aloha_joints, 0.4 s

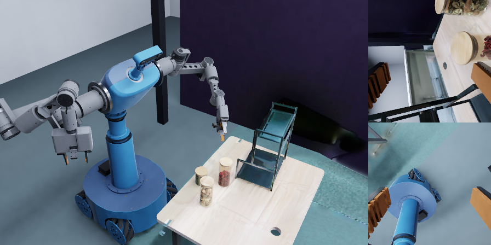R joints 83 14 -109 -60 -128 -98, 365 -487 401, -8 -1 -100, -62 -78 6, 68. L joints -13 24 -106 1 -7 16, 622 200 254, 61 -73 -31, -24 20 -95, 68. Base. Camera 1312 -966 1249, -52 64 -56, 77 63 0
[-0.234, 0.421, -1.850, 0.019, -0.118, 0.273, 1.00, 1.442, 0.251, -1.896, -1.053, -2.240, -1.713, 1.00, 0.000, 0.000, 0.000]

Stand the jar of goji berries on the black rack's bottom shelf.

[-0.256, 0.609, -1.878, -0.408, 0.287, -0.108, 1.00, 1.442, 0.251, -1.896, -1.053, -2.240, -1.713, 1.00, 0.000, 0.000, 0.000]
